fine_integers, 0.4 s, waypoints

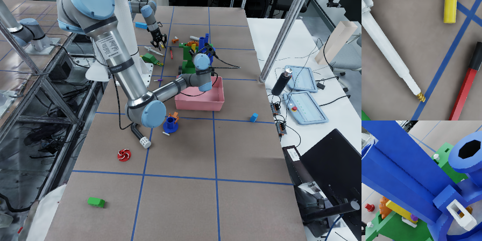R 460 -89 245, -9 84 -54, 69 -34 -64, 65. L 193 228 95, 29 -1 -96, 84 47 25, 44. Camera 420 -1132 1012, -3 57 -82, 100 5 0
46018,-8874,24453,-19833,-8540,-3492,6523,19289,22760,9464,14788,24623,2054,4434

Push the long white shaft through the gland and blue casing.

46019,-8871,24471,-19829,-8547,-3495,6470,6762,29994,10367,11469,23889,-234,4479
